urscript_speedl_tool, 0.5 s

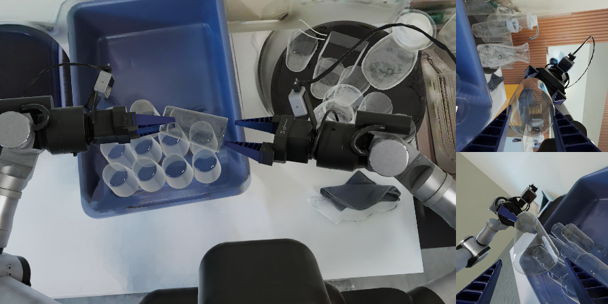R 13 978 252, -97 13 22, 25 71 66, 84. L -112 983 274, 98 11 17, 12 -99 -5, 52. Camera 1269, 0 98 21, 100 0 0

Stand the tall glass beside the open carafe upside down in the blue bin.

speedl(in_tool([0.120, 0.208, -0.071, -0.90, -0.16, -0.01]), a=5) # right
rq_move(46) # right
speedl(in_tool([0.059, -0.032, 0.005, 0.73, -0.22, 0.56]), a=5) # left
rq_move(230) # left
